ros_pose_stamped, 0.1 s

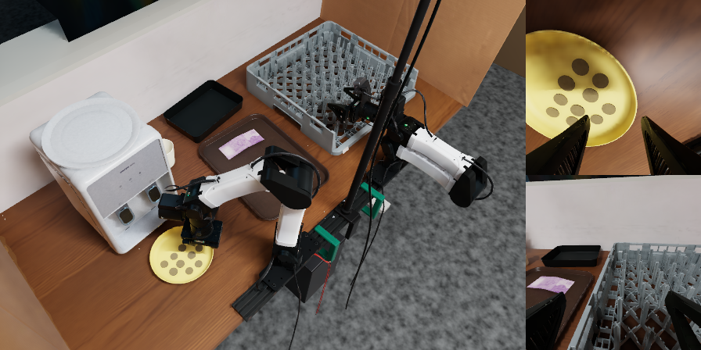R 242 -233 188, 99 11 -8, 11 -99 -2, 93. L 198 401 71, 4 3 -100, -80 -60 -5, 49. Camera -302 672 1134, 42 -42 -80, -70 -71 1
right_pose: {position: {x: 0.2419, y: -0.2334, z: 0.1878}, orientation: {x: -0.735, y: -0.035, z: -0.676, w: 0.043}}
right_gripper: {position: 0.0934}
left_pose: {position: {x: 0.1980, y: 0.4010, z: 0.0706}, orientation: {x: -0.895, y: 0.446, z: -0.011, w: 0.023}}
left_gripper: {position: 0.0494}

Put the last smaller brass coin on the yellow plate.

right_pose: {position: {x: 0.2419, y: -0.2334, z: 0.1878}, orientation: {x: -0.734, y: -0.035, z: -0.677, w: 0.043}}
left_pose: {position: {x: 0.2085, y: 0.3780, z: 0.0940}, orientation: {x: -0.902, y: 0.430, z: -0.017, w: 0.044}}
left_gripper: {position: 0.0495}
